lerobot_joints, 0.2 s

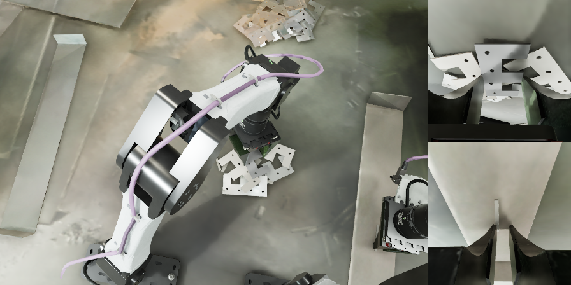R joints -46 93 50 -47 0 -41, 140 -350 17, -1 0 -100, -9 -100 0, 15. L joints -31 125 91 -64 2 -64, 290 -50 17, -13 3 -99, 55 -83 -9, 48. Camera 67 4 696, 33 6 -94, 17 -99 0
{"right_j1.pos": -46.1, "right_j2.pos": 93.4, "right_j3.pos": 50.0, "right_j4.pos": -46.9, "right_j5.pos": 0.1, "right_j6.pos": -41.1, "right_grip.pos": 17, "left_j1.pos": -30.7, "left_j2.pos": 124.7, "left_j3.pos": 91.3, "left_j4.pos": -63.9, "left_j5.pos": 2.4, "left_j6.pos": -64.4, "left_grip.pos": 55}

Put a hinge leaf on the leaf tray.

{"right_j1.pos": -45.8, "right_j2.pos": 91.8, "right_j3.pos": 51.7, "right_j4.pos": -50.1, "right_j5.pos": 0.1, "right_j6.pos": -41.1, "right_grip.pos": 18, "left_j1.pos": -30.4, "left_j2.pos": 123.5, "left_j3.pos": 91.8, "left_j4.pos": -66.0, "left_j5.pos": 1.3, "left_j6.pos": -63.5, "left_grip.pos": 44}
